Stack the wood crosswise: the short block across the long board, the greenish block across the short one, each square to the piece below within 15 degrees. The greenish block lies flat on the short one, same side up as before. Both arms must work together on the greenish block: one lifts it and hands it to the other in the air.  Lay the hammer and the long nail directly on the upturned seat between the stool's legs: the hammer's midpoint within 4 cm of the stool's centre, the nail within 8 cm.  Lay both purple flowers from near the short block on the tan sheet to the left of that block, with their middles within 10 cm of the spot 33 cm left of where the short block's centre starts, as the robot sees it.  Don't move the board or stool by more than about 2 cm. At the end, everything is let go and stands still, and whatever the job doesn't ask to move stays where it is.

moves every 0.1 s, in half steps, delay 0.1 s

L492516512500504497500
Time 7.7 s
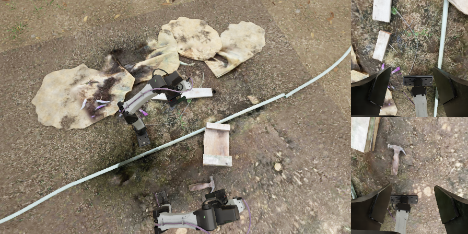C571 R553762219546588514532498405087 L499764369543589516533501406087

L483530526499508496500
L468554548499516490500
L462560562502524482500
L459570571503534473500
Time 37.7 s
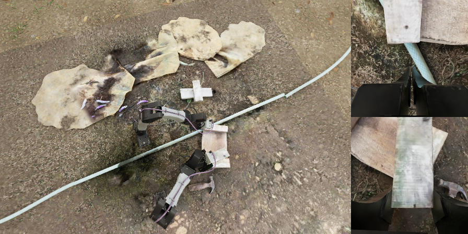C571 R551813279572564526541491409063 L538832340551586494492497400008

R496474501503486492490 L447352525494552470532
R491450505509470483490 L444352516493564474540
R484428506515458478490 L436354502491574478529
R477434510514444479490 L443362474488578481533
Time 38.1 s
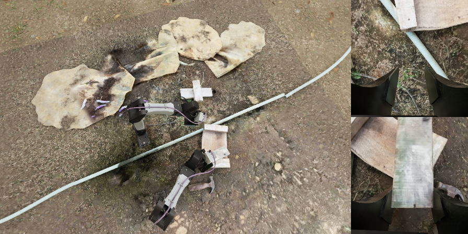C571 R551808280573560533547491412063 L532811346561576480471498404060

R475452515512434484490 L443370450487582482518
R474484522505426490490 L443392417482582487510
R465506524500418494490 L443408400481582491500
R458512531500414497490 L445422390479580495500
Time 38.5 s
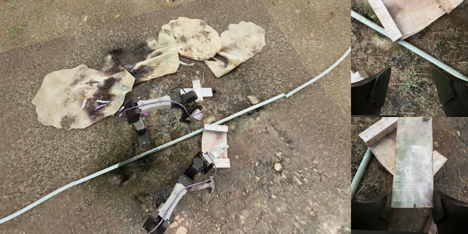C571 R550799281566551554567491426063 L529793342558568455437501422086

R453508532503410497490 L451430385479578498500
R448502535506408497490 L455464381479570503500
R446502536507408499490 L458488384480560505500
R443502536506406500490 L464518405483540508500
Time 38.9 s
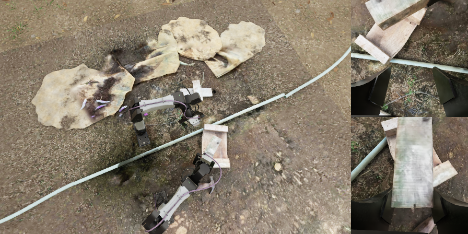C571 R548800283544552573588490454063 L527784327540562433413503451086

R443504536504406502490 L475534428487524507500
R439504531504406504490 L479528460490510507500
R435504527504406507490 L487514480491502505500
R431508520504408510490 L492494491493500501500
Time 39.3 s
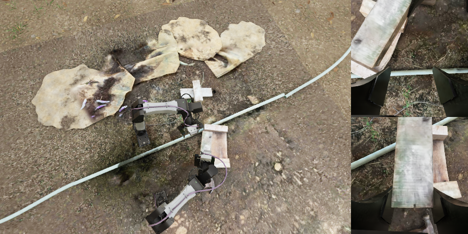C571 R546799287516551585599487489063 L525789317528560425407498464086

R429512514504412513490 L490490493494500503500
R425514507502422517490 L486492494493500504500
R411516503502426523490 L489492494494500503500
R398520499503440530490 L492490497494498503500
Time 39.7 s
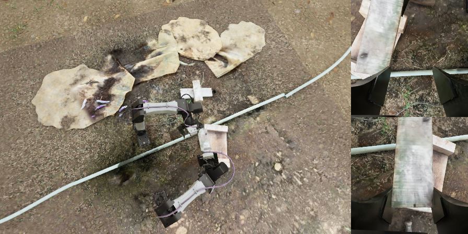C571 R550798290496553585596479518063 L524790316527560425407497464086

R394522494503454535490 L499488496
R391524491503464541490 L504484499496500493500
R394524491502468544490 L510484499496500490500
R398522493502472544490 L513482499496502487500
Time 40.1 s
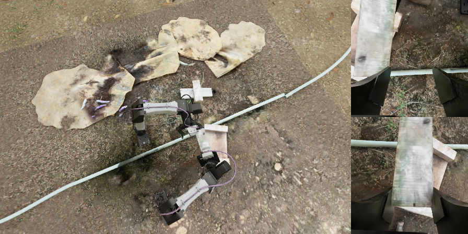C571 R549798291488554583592475529063 L522790315525561425407492463086

R410520496503476541490 L507484499496502490500
R427516497503480535490 L497486497
R432516497503482533490 L494486497
R435514497503484533490 L492488497
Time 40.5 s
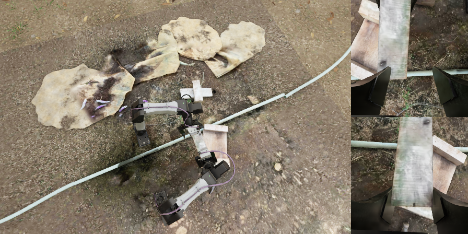C571 R545799290482554582592480534063 L525790316528560425407498464086

R438514497503484533490 L490488495
R438514497503484533490 L489488497
R439514499503484533490 L489488497
R439514499503486530490 L487488495
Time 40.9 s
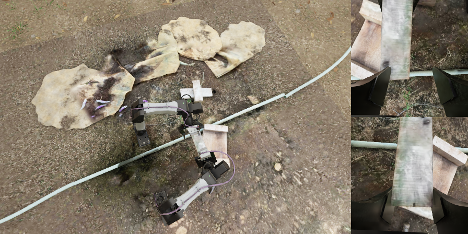C571 R544799290481554582592480534063 L525790316528560425407498464086

R442514499503486530490 L487488495494500503500
R442514499503486530490 L489488497494500503500
R442514499503486530490 L487488495494500503500
R442512499503486530490 L487488495494500503500
R442512499503486530490 L487488495
R445512499503486530490 L487488495494500503500
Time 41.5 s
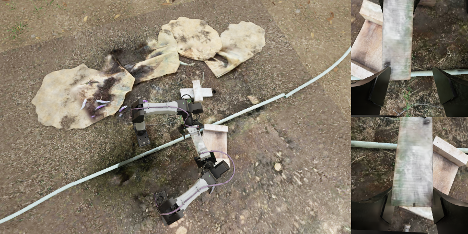C571 R543799290480554582592481535063 L525790316528560425407498464086

R448512499504488528490 L487488495
R450512499503488527490 L489490497
R450512499503488527490 L490490498
R452512498503488527490 L492492500
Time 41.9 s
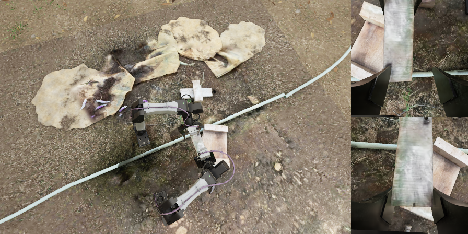C571 R543799290479553582592482536063 L525789315528559424407498465086

R452512498502488526490 L490492501
R452512498502490526490 L490492501
R453512500502490526490 L491492502
R455510498503490524490 L491494502
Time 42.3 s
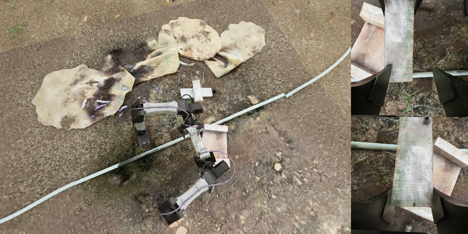C571 R542799290478553582592483536063 L525789315528558423406498465086

R455510498503490524490 L491494502
R455510498502490526490 L491494502
R455510498503490524490 L501480504
R455510498503490524490 L513466505
R455510498502490526490 L532462508496504496500
R455510498503490524490 L545476510492508494500
R455510498503490524490 L527500508493508501500
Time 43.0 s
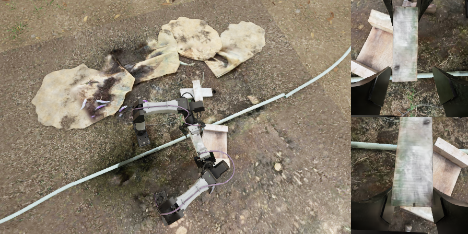C571 R542799290478553582592483536063 L529783315530556423406502465086

R455510498502490526490 L510508505496506504500
R455510498503490524490 L494504500497504506500
R455510498503490524490 L496498498
R455510498502490526490
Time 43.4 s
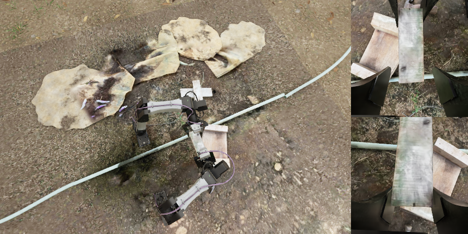C571 R542799290478553582592483536063 L531784316528555421405502468086

R455510498503490524490
R455510498503490524490
R455510498502490526490
R455510498502490526490
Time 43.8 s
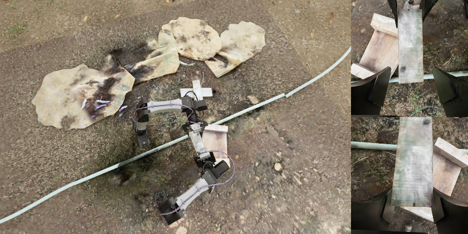C571 R542799290478553582592483536062 L531783316528554421405502468086

R455510498503490524490 L499504501
R455510498503490524490 L499504501
R455510498503490524490
R455510498502490526490
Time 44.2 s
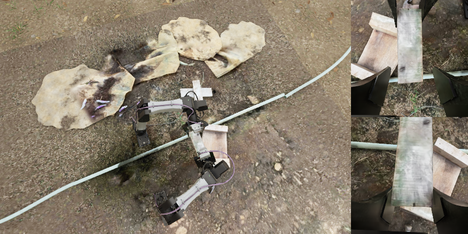C571 R542799290478553582592483536062 L531784316526555420405500468086

R455510498502490526490
R458510498503490524490
R462510497502492523490
R463510498503492521490
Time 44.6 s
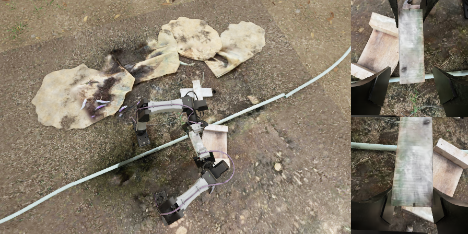C571 R541799290476553582592484537062 L531784316526555420405500468086

R465510497502492520490
R465510497502492520490
R465510497502492520490
R465510497502492520490
R465510497502492520490
R465510497502492520490
R465510497502492520490
R468508497501494518490
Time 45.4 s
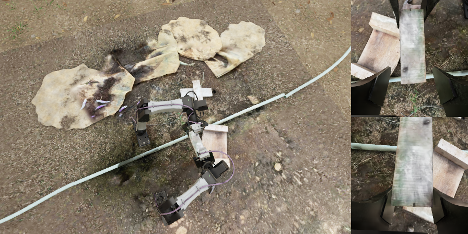C571 R540799290475552582592486537062 L531784316527555420405500468086

R476504500502494514490
R484500501502496509490
R490498501503498506490
R493498501
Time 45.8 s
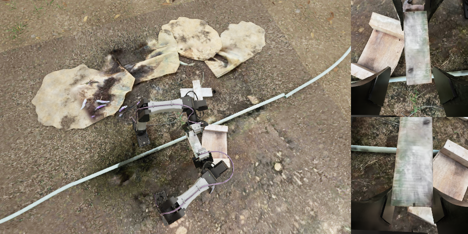C571 R537800290470550581592491539062 L531784316527555421405500468086

R493498501
R493498501
R493498501
R494498500
R496496501
R496496501
R496496501 L496516493501498501500
R496496501 L495534486
R496496501 L492554477503496503500
R496496501 L494560473
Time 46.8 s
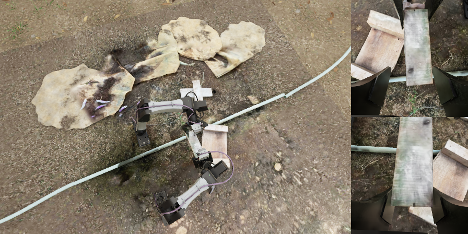C571 R537801290470550581592492539062 L530788316525555420405497468086

R496496501 L503546473506496495500
R499496501 L508536479506498489500
R500494503 L510530488508498488500
R501492504 L509530492509498489500
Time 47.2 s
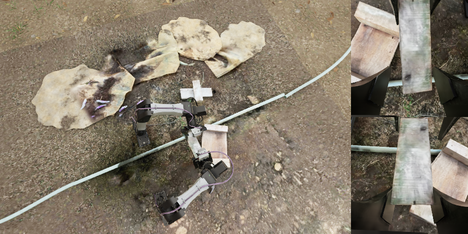C571 R536801289469550581592493540062 L529797312524554420406493467087

R501492504 L506518495507498490500
R501492504 L506508497507498490500
R500490506 L504502499507498490460
R500490506 L503500497507500490460
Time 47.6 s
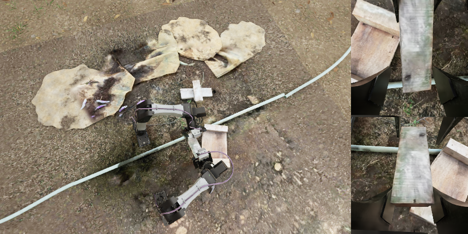C571 R537802289470551581592492539062 L529800312524554420406492466080

R496490504 L507498499509500489460
R489492502503496506490 L510496502509500486460
R489492502503496506490 L510496502509500486460
R489490502503496506490 L510496502509500486460
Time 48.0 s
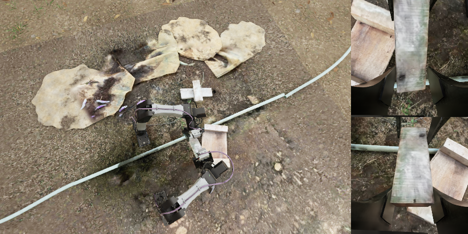C571 R538801290471551581592490539062 L529801311524554419406491466063

R489490502503498506490 L510496502509500486490
R490490504504498504490 L510496502509500486490
R490490504504496504490 L510496502509500486490
R489492502503498506490 L510496502509500486490
R489492502501498507490 L510496502509500489490
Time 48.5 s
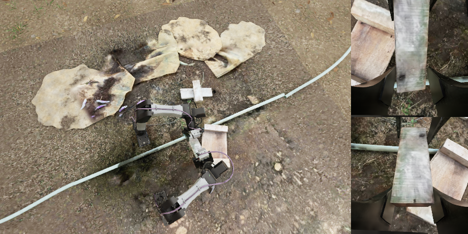C571 R538801290471551581591489539062 L529801311525555420406492465063

R489492502501498507490 L510496502507502490490
R487492501502500509490 L510496502507502490490
R489492502502500509490 L510496502506502489490
R487492501501500510490 L510496502506502489490
R487492501501500510490 L510496502506502489490
R487492501501500510490 L510496502506502489490
R487492501501500510490 L510496502506502489490
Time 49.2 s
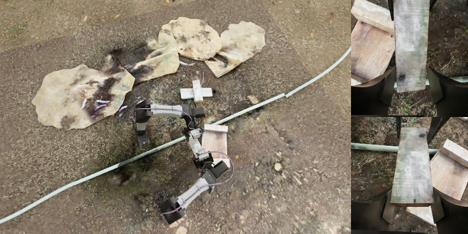C571 R538801290471551581591489540062 L529801311525555420407493465063

R487492501501500510490 L510496502506502492490
R487492501501500510490 L510496502505502490490
R489492502501500510490 L510498502503502492490
R489492502501500510490 L510498502503502492490
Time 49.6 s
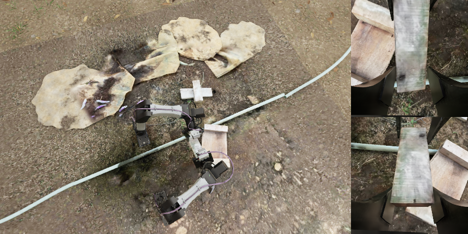C571 R538801290471551581591488540062 L529800311526556421407494465064

R489492502501500510490 L510498502503502492490
R489492502501500510490 L510498502503502492490
R489492502501500510490 L510498502503502492490
R489492502501500510490 L510498502503502492490
R490492501500500508490 L510498502503502492490
R490492501500500508490 L510498502503502492490
R490492501500500508490 L510498502503502492490
R490492501500500508490 L510498502502502493490
R490492501501500507490 L510498502502502493490
R490494501501500507490 L510498502500502494490
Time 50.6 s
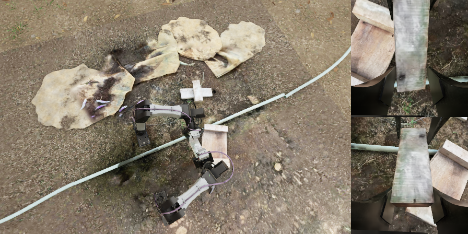C571 R538801290471551581591488540062 L529800311526556422407495465063

R490496501501498507490 L508498500
R490496501 L508498500
R490496501 L501498499500502494525
R490496501 L494498497500502494525
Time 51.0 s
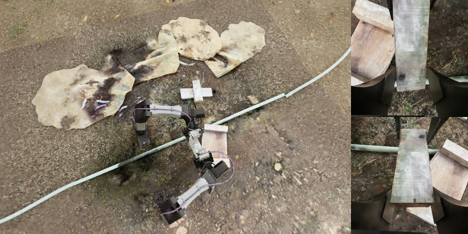C571 R538801290471551581592490539062 L529800311526557422406496465064

R490496501 L493496498493500493522
R503492506506496492490 L482498501482498501500
R507492507508496488490 L479496503467496500500
R507492507508494488490 L474494505456498500500
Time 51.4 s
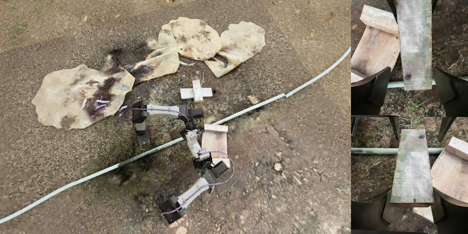C571 R536801289468550580593498538062 L529799311531554422406507467087

R508492509508494485490 L471490507452498501500
R511494506506494483490 L473488506453498502500
R515496505505496482490 L476490503463498507500
R517496504505496482490 L480492502473498512500
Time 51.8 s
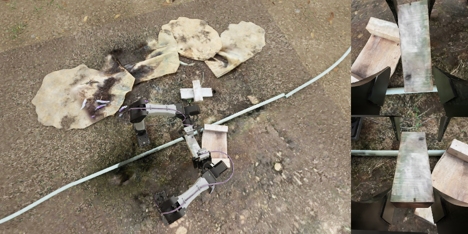C571 R534801290466548581592500539062 L527798312534539415406509466087

R520496504505498482490 L483496499480498516500
R520498504505498482490 L483496499481498518500
R518498502505498482490 L483498499482498519500
R518498502504498480490 L483498499482498519500
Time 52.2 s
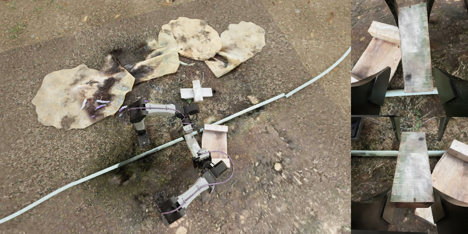C571 R534801290466548581592500539062 L527798313535536413406510466087

R518498502504496480490 L483498499482498519500
R518498502504496480490 L483498499482498519500
R518498502504496480490 L483498499482498519500
R518498502504496480490 L483498499484498518500
R518500502504498480490 L483500499485498519500
R518504502504498480490 L483504496487500518500
R520504501502498482490 L483504496489500518500
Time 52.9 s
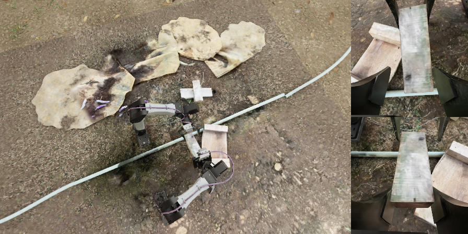C571 R534800290466547581592500539062 L527797313535533413406509466087

R517506501502498482490 L485504495489500518500
R518506499502498482490 L485506495489500518500
R518506499502498482490 L485506495489500518500
R518506499502498482490 L485506495489500518500
R518506499502498482490 L485506495489500518500
R518506499502498482490 L485506495489500518500
R520506501501498480490 L485506495491500517500
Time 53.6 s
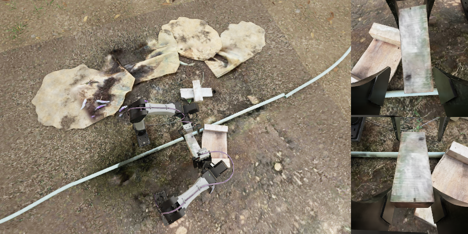C571 R534800290465547581592500539062 L527797313535533412406508466087

R518506499499500482490 L487506495492500515500
R518508499499500484490 L490506498494498514500
R517508498499502484490 L492504497495498513500
R519508497498502486490 L493504498497500511500
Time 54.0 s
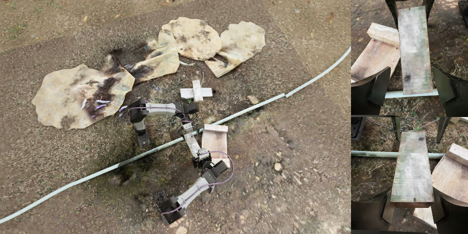C571 R534799290465547581591498541062 L526797313534532412406506466087

R519508497498502486490 L493504498497500508500
R519508497498502486490 L493504498497500508500
R519508497498502486490 L494502500498500507500
R519508497498504486490 L494502500498500507500
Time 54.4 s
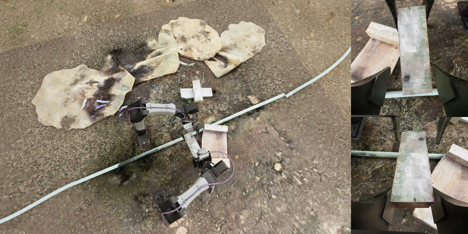C571 R534799290465546581591497541062 L526797313534532412406504465087

R519508497498504486490 L489504500497498508500
R519508497496504487490 L484504501495496510500
R519508497496504487490 L479506501494494511500
R519508497498504486490 L476506500494494511500
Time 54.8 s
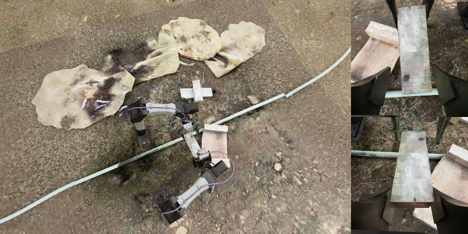C571 R534799290465546581591497541062 L525798313534532412406502465087

R519508497496504487490 L480504496495496507500
R519508497496504487490 L489500494
R519508497496504487490 L492502491
R519508497498504486490 L493504490
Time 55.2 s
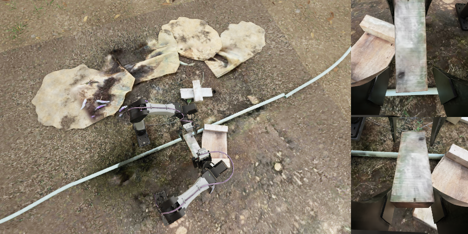C571 R534799290465546581591497541062 L523801313534532412407496463087

R519508497496504487490 L495502488499498499500
R519508497496504487490 L496502487
R519508497496504487490 L498502486
R519508497496504487490 L499502484
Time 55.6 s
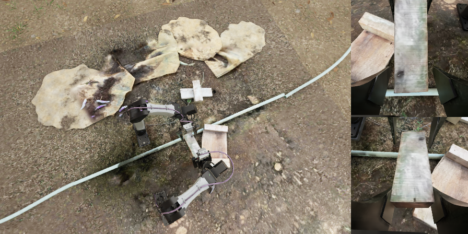C571 R534799290465546581591497541062 L523803313535532412408495461087

R519508497496504487490 L499504484
R519508497496504487490 L499506484
R517506498498502489490 L499506487
R511504498500502492490 L499508487
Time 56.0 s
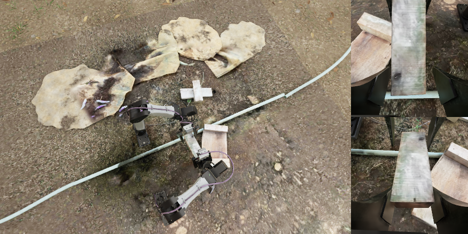C571 R535800290467548581591495540062 L524804311535531412408495461087

R507502499 L500510489
R504500499 L500514489
L501516486
L501520486
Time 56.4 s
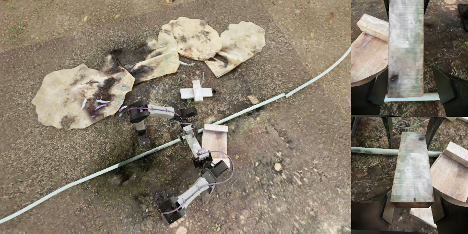C571 R536800290468549581591493540062 L524805310536530411408497462087

L499520487
L498518491
L497516494
L496514496
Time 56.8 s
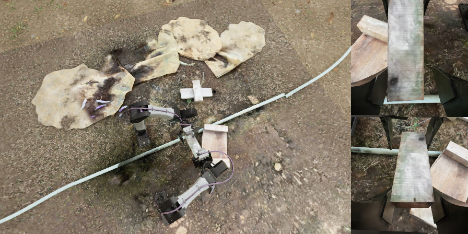C571 R536801290468549581591493540062 L525806309536529411408498462087

L496514496
L496514496
L495516494
L495516494
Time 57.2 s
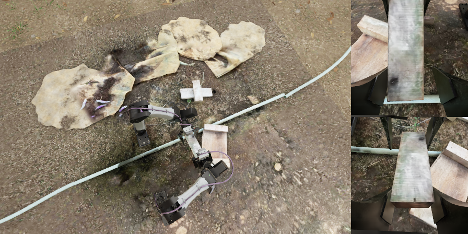C571 R536801290468549581591493540062 L525806309536529411408498462087

L496516496
L495516494
L493516495503498506500
L493516495504498504500
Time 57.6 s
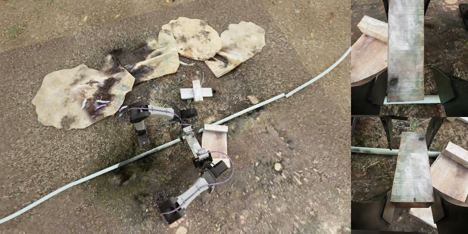C571 R536800290468549581591492540062 L525806309536529411408498462087

L493514495504498504500
L493514495503498506500
L494514497503498506500
L493514495503498506500
L493514495504500504500
L493514495504500504500
L493514495504500504500
L493514495503498506500
L493514495503498506500
L493514495503500506500
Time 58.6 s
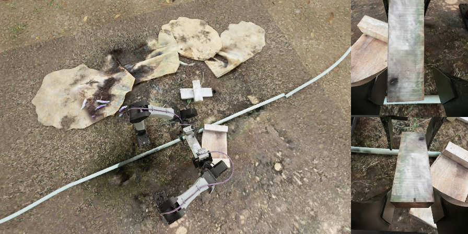C571 R536800290468549581591492540062 L525806309536529411408498462087

L494514497503500506500
L493514495503498506500
L493514495503498506500
L494514497503498506500
L494512497503500506500
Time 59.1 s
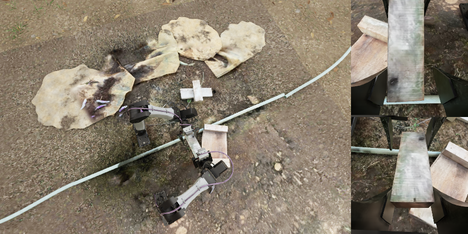C571 R536800290468549581591492540062 L525806309536529411408499462087

L494512497503498506500
L500516494503500503500
L507522493501500501500
L513526493501502499500
L519528494500502497500
L516520496
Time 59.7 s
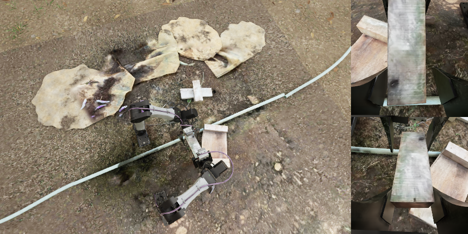C571 R536800290468549581591492540062 L526808308536529411407499462087

L510510496
L504504496500500497460
L504504496500500497460
L502504496499500499460
